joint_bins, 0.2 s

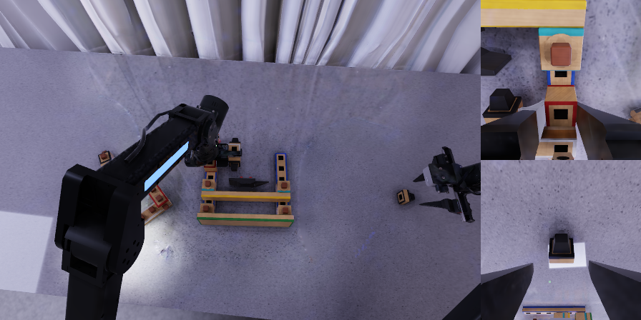R joints -36 141 115 -80 -24 -128, 370 -434 58, 1 50 -87, -100 3 0, 58. L joints -21 138 105 -50 -1 -19, 454 93 35, 13 0 -99, 1 100 0, 31. Camera 150 -6 709, 42 3 -91, 2 -100 -2

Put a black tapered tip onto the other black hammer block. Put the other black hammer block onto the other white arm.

128 128 128 128 128 128 176 128 123 133 131 126 128 65
